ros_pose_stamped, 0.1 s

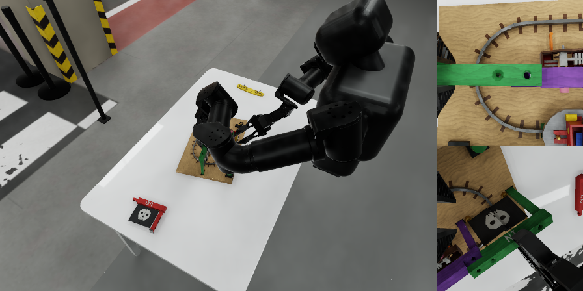R 364 26 169, 61 47 -64, 79 -36 49, 26. L 472 123 149, 5 -2 -100, -97 -25 -4, 21. Camera 49 745 1082, 31 -55 -78, -87 -50 0
right_pose: {position: {x: 0.3638, y: 0.0265, z: 0.1686}, orientation: {x: 0.707, y: 0.566, z: 0.424, w: 0.008}}
right_gripper: {position: 0.0264}
left_pose: {position: {x: 0.4717, y: 0.1229, z: 0.1488}, orientation: {x: -0.791, y: 0.612, z: -0.025, w: 0.007}}
left_gripper: {position: 0.0205}

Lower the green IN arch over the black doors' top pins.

right_pose: {position: {x: 0.3637, y: 0.0264, z: 0.1686}, orientation: {x: 0.707, y: 0.566, z: 0.424, w: 0.008}}
right_gripper: {position: 0.0268}
left_pose: {position: {x: 0.4721, y: 0.1238, z: 0.1484}, orientation: {x: -0.790, y: 0.612, z: -0.025, w: 0.010}}
left_gripper: {position: 0.0000}
